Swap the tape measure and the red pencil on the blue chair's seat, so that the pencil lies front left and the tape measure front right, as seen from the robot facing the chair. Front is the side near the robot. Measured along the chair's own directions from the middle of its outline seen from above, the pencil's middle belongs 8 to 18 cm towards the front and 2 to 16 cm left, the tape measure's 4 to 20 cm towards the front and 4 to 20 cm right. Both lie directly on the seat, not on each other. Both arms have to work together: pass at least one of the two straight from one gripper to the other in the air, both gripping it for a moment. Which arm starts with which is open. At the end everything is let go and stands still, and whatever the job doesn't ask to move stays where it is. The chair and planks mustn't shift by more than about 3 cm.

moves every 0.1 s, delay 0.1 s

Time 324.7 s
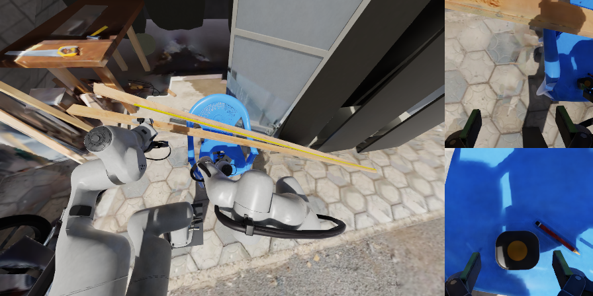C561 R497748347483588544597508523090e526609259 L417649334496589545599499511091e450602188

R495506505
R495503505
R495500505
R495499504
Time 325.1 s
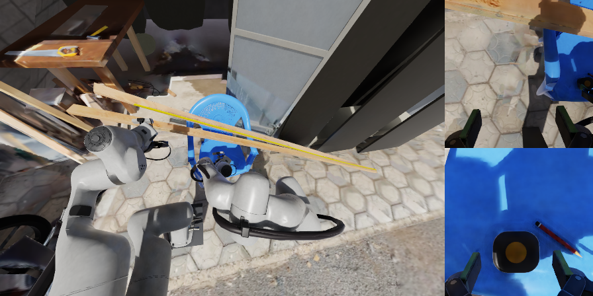C561 R497750347483588545597507523090e525611258 L417649334496589545599499511091e450602188

R496499503
R496500502
R497500502
R497500501
R497500501
R497500501
R497500501
R498500501
R498500501
R498500501
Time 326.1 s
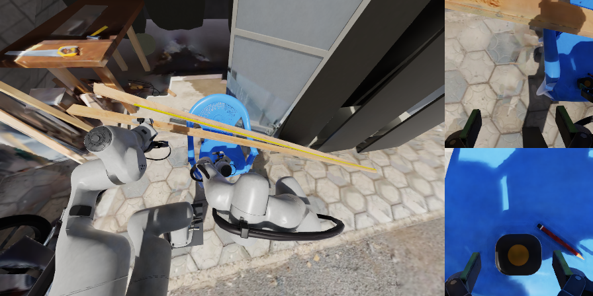C561 R496750348482587545597508523090e524612258 L417649334496589545599499511091e450602188

R498500501
R498500501
hold
hold
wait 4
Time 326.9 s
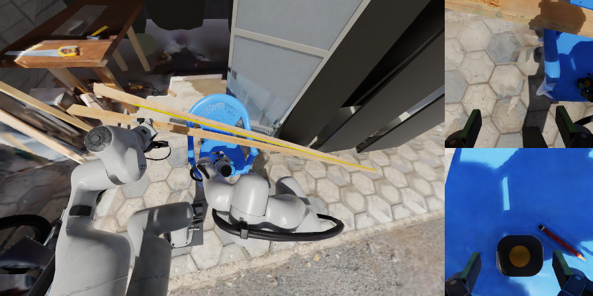C561 R496750348482587545597508523090e524613257 L417649334496589545599499511091e450602188

R500510501500502500500
R499519501
R499525502
R499527502
R500521501
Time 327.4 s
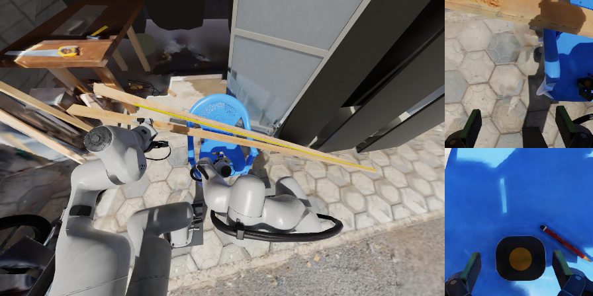C561 R495753349481587546597510522090e522616257 L417649334496589545599499511091e450602188

R499513499
R499507498499501499460
R499504497499501499460
R500502497499501499460
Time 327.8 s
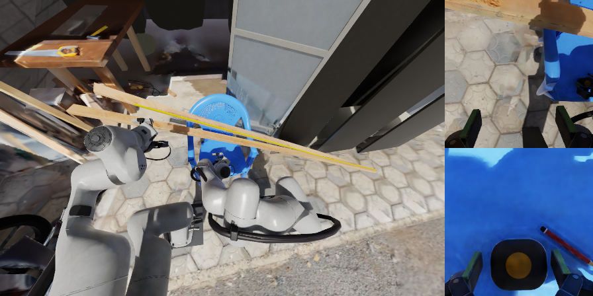C561 R495757349482587546597509521082e520620256 L417649334496589545599499511091e450602188

R501502497499501499460
R501501496499501499460
R502501496499501499460
R502501496499501499460
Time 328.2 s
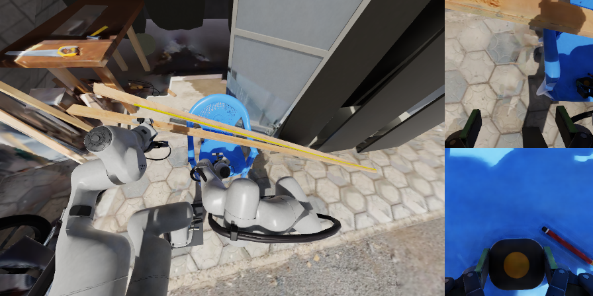C561 R495757349482587546597509521068e520620255 L417649334496589545599499511091e450602188

R502501496
R502501496
R502501496
R502501496
R505488495
R509474493
R519469496499503497490
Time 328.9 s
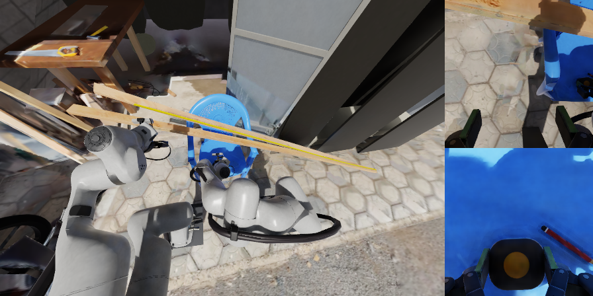C561 R495757349483587547598508520068e520620256 L417650334496589545599499511091e450602188

R528465499499505497490
R536471503499507496490
R540479506498507496490
R543486508498508496490
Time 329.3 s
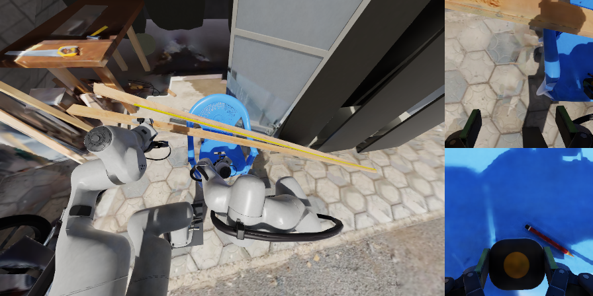C561 R502750350489587549599504514068e523614257 L417650334496589545599499511091e450602188

R544491509498508495490
R544492509499508495490
R542493509499508495490
R541492509500509495490
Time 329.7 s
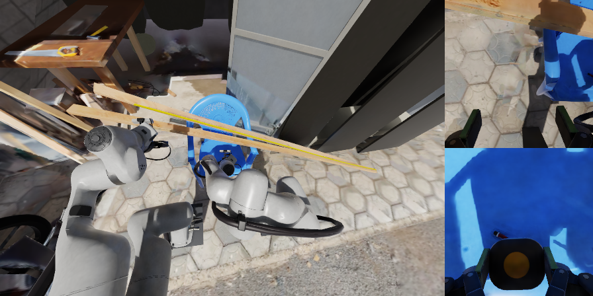C561 R514749353498587549600500505068e524612262 L417650334496589545599499511091e450602188

R541492509500509495490
R541493509500509495490
R542494510499508494490
R539499510499507495490
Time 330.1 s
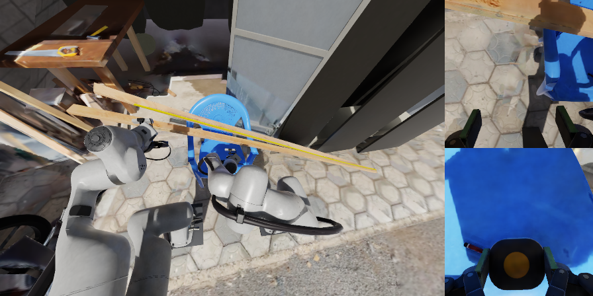C561 R525749356507587550600495495068e524612266 L417650334496589545599499511091e450602188

R534503509499506496490
R529505508500505496490
R520503505500503497490
R514506504
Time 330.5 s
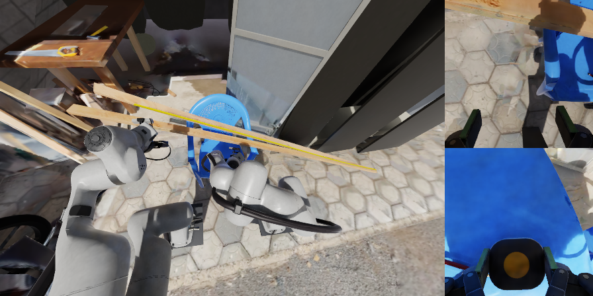C561 R534750359513587548599492488068e524613270 L417650334496589545599499511091e450602188

R510508503
R508509504
R506510505
R505510506
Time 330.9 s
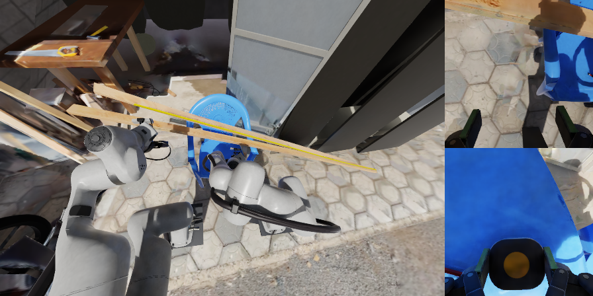C561 R536753358515586548599490487068e522616270 L417650334496589545599499511091e450602188

R503510506
R501509506
R500507506
R499505506
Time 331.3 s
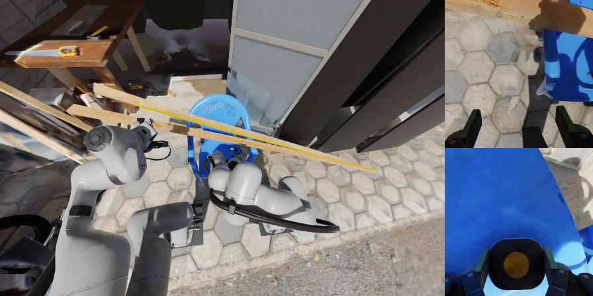C561 R538755359516587548599490487068e521618270 L417650334496589545599499511091e450602188

R499502505
R499501505
R499501505
R499501505
R499501505
R499501505
R499501505
R499501505
R499501505
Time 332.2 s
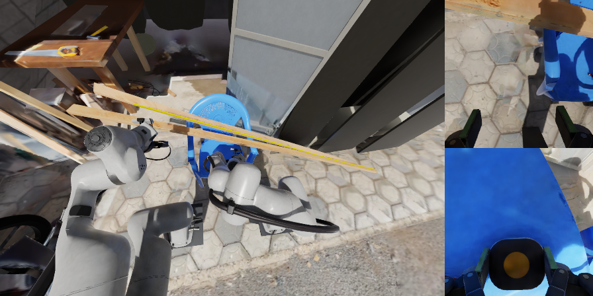C561 R538756359515586548599490487068e520619270 L417650334496589545599499511091e450602188

R500501504
R500501502
hold
hold
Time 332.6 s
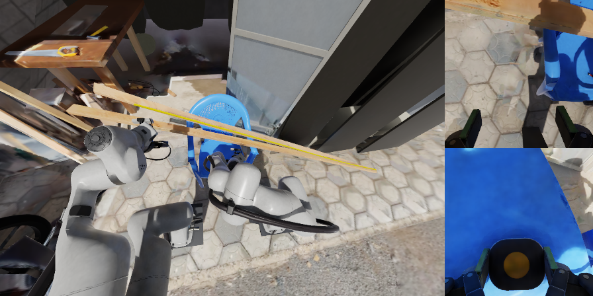C561 R537756360515586548599490487068e520619270 L417650334496589545599499511091e450602188

hold
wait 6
R500501501500500499522
R501501501500500499522
R501501501500500499522
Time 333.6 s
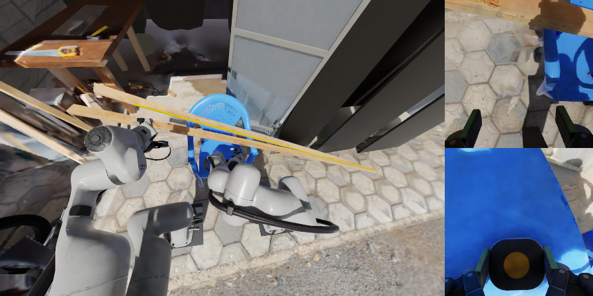C561 R537756360515586548599490488072e520620270 L417650334496589545599499511091e450602188

R501500500500500500515
R502498499500500500506
R502497497
R502496496
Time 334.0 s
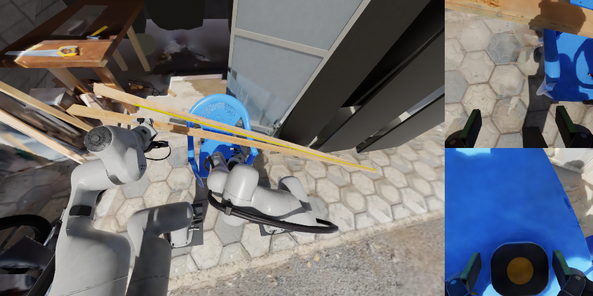C561 R537757361515586549599490488090e519621270 L417650334496589545599499511091e450602188

R501496495
R501496494
R501495494
R501495494
R501495495
R500484487
R499473480
R492468476499496500500
R487466472499490501500
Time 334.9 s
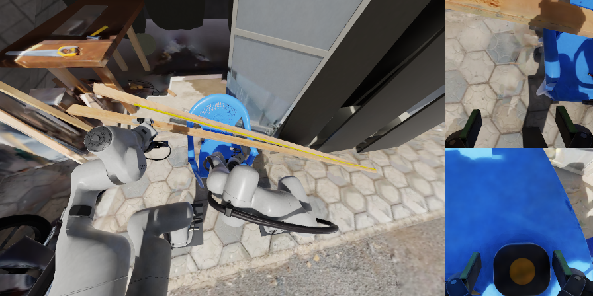C561 R536756361514586550599490489090e519621268 L417650334496589545599499511091e450602188

R485471474499484501495
R485479476498478502495
R488488479497475502487
R492494482498474501493
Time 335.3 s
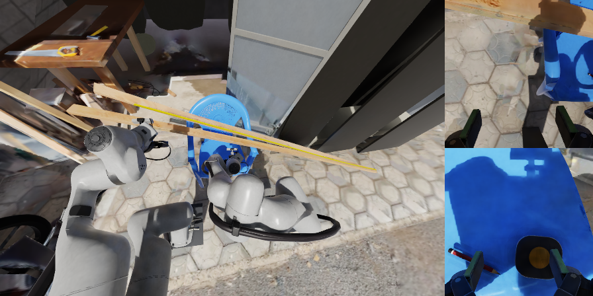C561 R528749358503585552600493505085e521617257 L417650334496589545599499511091e450602188

R495497487499474500486
R495499490500474500493
R495500492500474501487
R494500493501474501493
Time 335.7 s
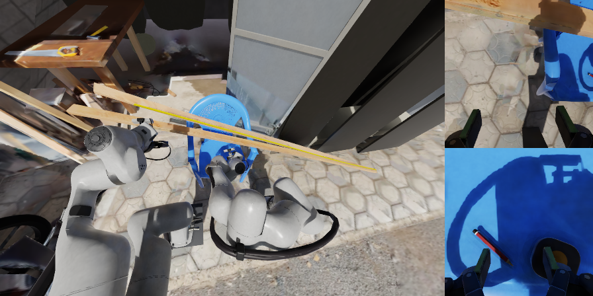C561 R521748356486586549594496533069e522619246 L417650334496589545599499511091e450602188

R494500493501475501488
R494500493501475502493
R493501493501475502486
R493501493502474502492
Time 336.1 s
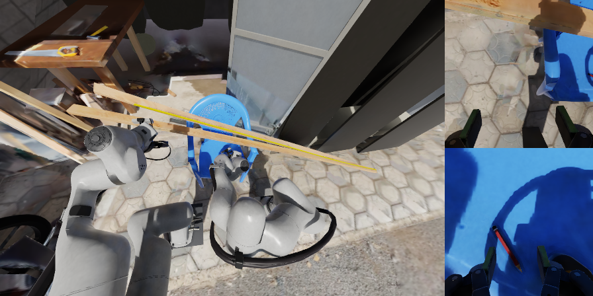C561 R515749356471585543582499557056e522623241 L417650334496589545599499511091e450602188

R494501494502475502486
R494502494502475503493
R498508494502475503487
R503513494502475502492
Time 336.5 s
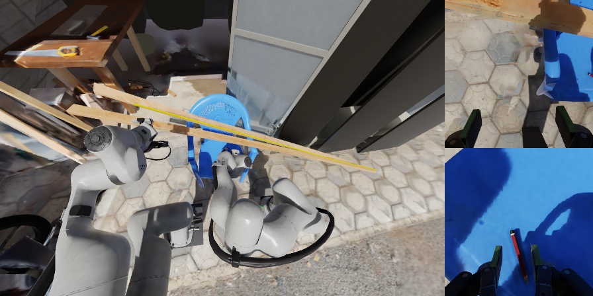C561 R509749355458584534563501577040e520626241 L417650334496589545599499511091e450602188

R509512497501483501495
R515511498501490501500
R516510497501494500500
R516510494500496500500
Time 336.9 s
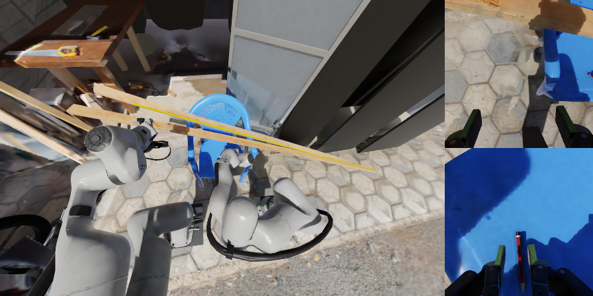C561 R509752355451583527549501587033e518630244 L417650334496589545599499511091e450602188

R516511493
R517511493500498500500
R517511493
R516510494500499501500
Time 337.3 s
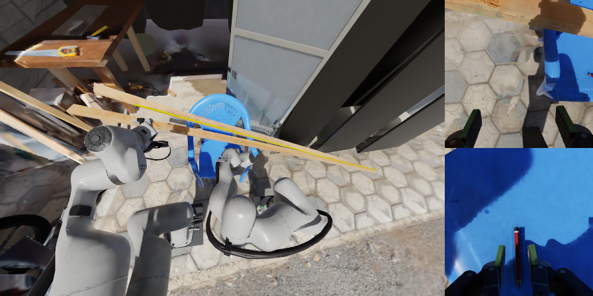C561 R511754355450583525545500589033e517632245 L417650334496589545599499511091e450602188

R513508494
R511506495
R510504495
R509503495
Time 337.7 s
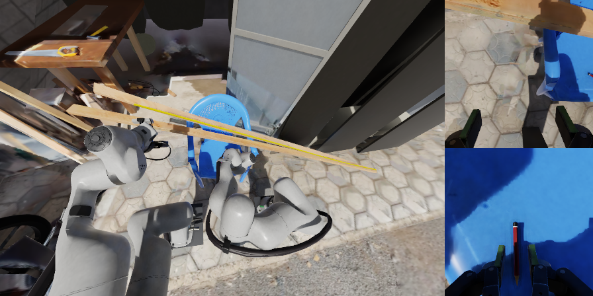C561 R512755354450583524544501590033e516633246 L417650334496589545599499511091e450602188

R509503495
R509503495
R509503495
R507502495
R504501496
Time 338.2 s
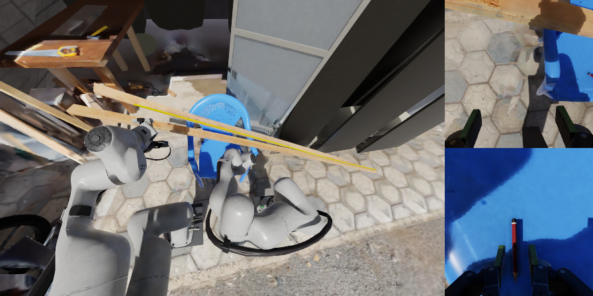C561 R514756354450583525544500590033e516633247 L417650334496589545599499511091e450602188

R500499497
R498497497
R497497497
R497497497
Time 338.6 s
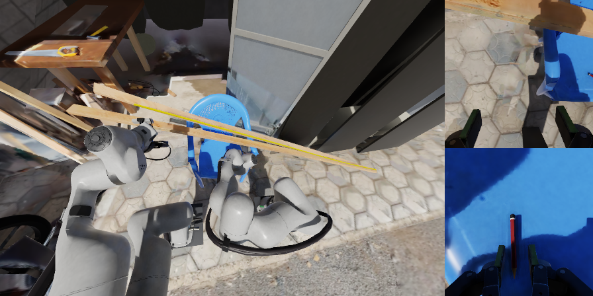C561 R515757354450583525545500589033e516633247 L417650334496589545599499511091e450602188

R498497497
R498497497
R498497497
R498497497
R499497498
R499498498
R500498499
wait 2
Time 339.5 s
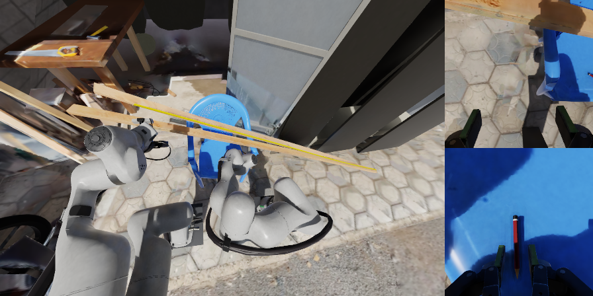C561 R515756353449583525545501589033e517631248 L417650334496589545599499511091e450602188

hold
hold
hold
hold
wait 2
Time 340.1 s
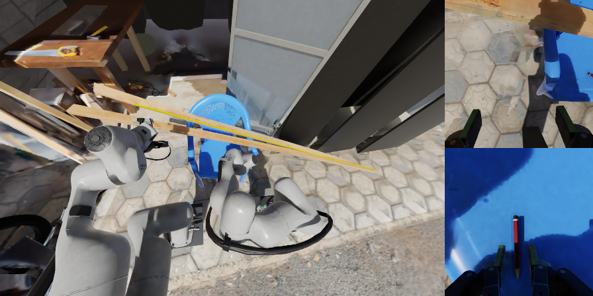C561 R515756353449582525545501589033e517631248 L417650334496589545599499511091e450602188

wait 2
R500501500498499494500
R500502499496499490500
R498502498493498485500
R494500499491499484500
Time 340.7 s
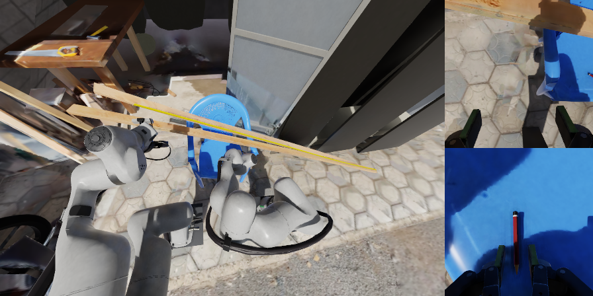C561 R516757352453585523543500590033e517630248 L417650334496589545599499511091e450602188

R493500502494500488500
R494502504497501493500
R498505503498502495500
R501508502498502496500
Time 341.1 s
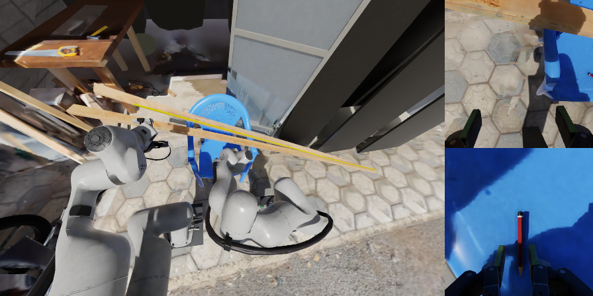C561 R514757352460590517542501591033e517628249 L417650334496589545599499511091e450602188

R501510502498502496500
R501512503499502496500
R500512504499502496500 L509506504
R500512505499502497500 L517511508
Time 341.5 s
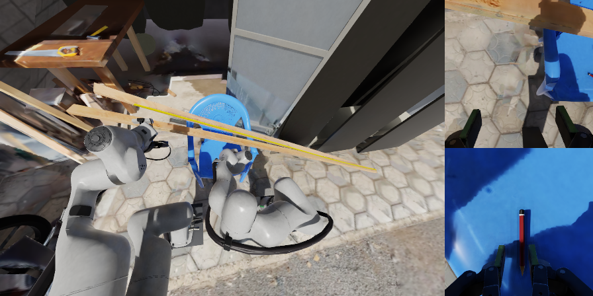C561 R514759351461590517542501591033e517628249 L417650334496589545599499511091e450601189

R500511506499502497490 L526517512499500498500
R500510507500502497490 L533520515499499496500
R500509507500502497485 L535522517499498493494
R500509507500502497492 L535523518498498492494
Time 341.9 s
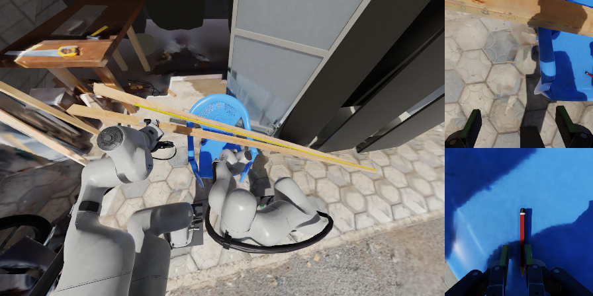C561 R514760351461591516542502591022e517629250 L423654335497590544599499510090e449600190

R500508507500502497487 L534523518498498491493
R500507507500502497492 L534523518497498490500
R500507507500502497486 L535523517497498489500
R500507506500502497492 L535523517497497489500
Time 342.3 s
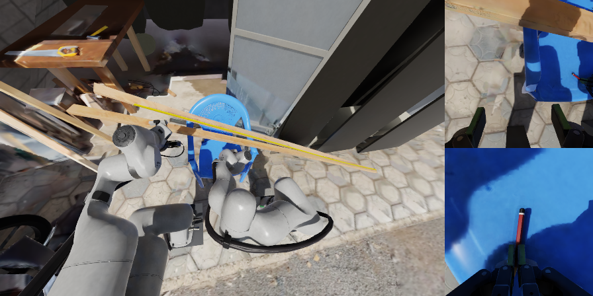C561 R514760351461591516542502591007e517629250 L433660339504591541599491511083e445596194

R500507506500502497493 L535523516497497490500
R500506506500502497493 L535523515497497490500
R501493504500503498493 L535523515497497490495
R501480501500503498493 L534523514497497490495
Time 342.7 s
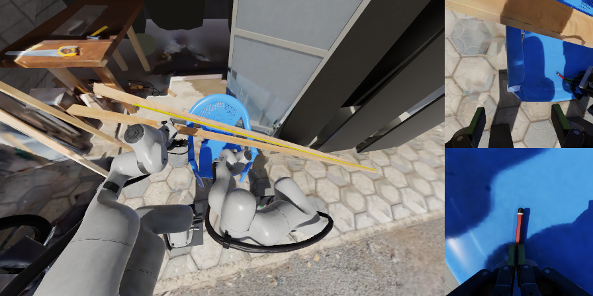C561 R514760351461591516542502591007e517629250 L442667343513592538597481513082e441590200

R500473497496508502493 L534524513497497490493
R498468491491513506493 L534525513497497490500
R498471485488517509493 L534525512496497490500
R498475482486518512493 L533526511496497490500
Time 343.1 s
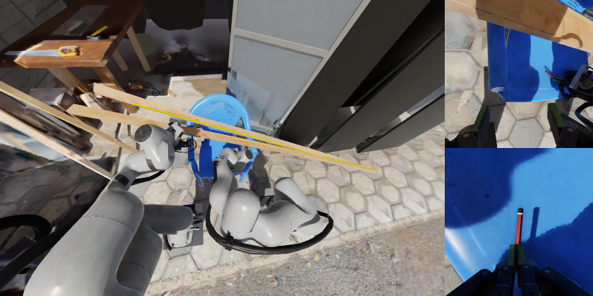C561 R514755352459590517548505588007e519625250 L451673346521591535595473515075e438586208

R497479480485518513493 L532526510496497489500
R495482479484518514493 L532526510497497489500
R493484480483519516493e518467517 L531527508497498490495
R492485481484519517493e518469518 L531528507497498490495
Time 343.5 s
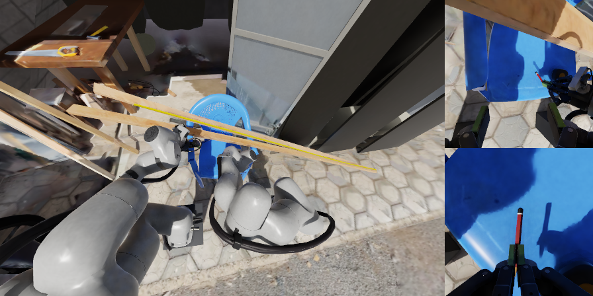C561 R513750347452587514561521577006e523615253 L461680348529590532592464518074e434581217

R491486483484520517493 L529528505497499490494
R490487482483519517493 L528529503497499491500
R489487482482519517493 L526530501498499491500
R489487482481519517493 L526531499498500491500
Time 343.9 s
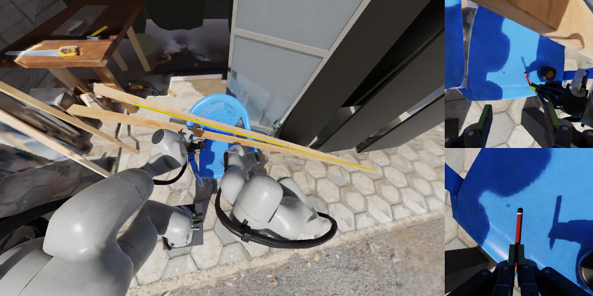C561 R512746343441580513569540561006e528607258 L470688348538588529587455522068e431578227

R489486485481519516493 L524531497498500491500e498493538
R490484486480518516493 L522532495498500492500e501494538
R490483488480518516493e522477523 L521532494498499492494
R490482490479518517493e523478525 L520532493498499493494
